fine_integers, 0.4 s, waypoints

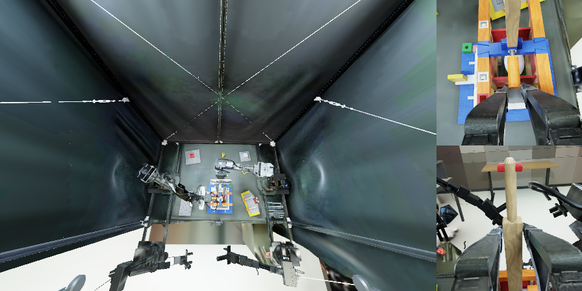R -130 -15 324, -100 0 2, 0 100 -1, 21. L -137 51 197, -2 -73 -68, -100 2 0, 13. Camera -180 15 1234, 43 -1 -90, 1 -100 1
-12975,-1474,32368,-119,-15495,106,2109,-13723,5062,19707,17124,-17528,7499,1261

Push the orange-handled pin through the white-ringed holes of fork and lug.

-12975,-1466,32384,-123,-15488,105,708,-13707,4508,19788,17071,-17496,7508,0
